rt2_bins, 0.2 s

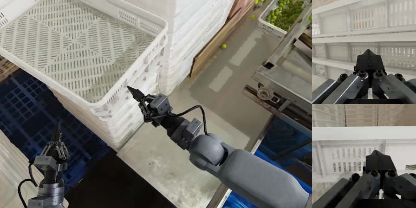R 499 201 679, 34 93 14, 94 -35 1, 0. L 344 397 586, 90 27 34, 29 -96 0, 0. Camera 181 2 1263, 44 16 -88, 33 -94 0

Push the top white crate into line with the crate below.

0 129 132 128 128 128 128 255 129 151 133 127 131 138 255
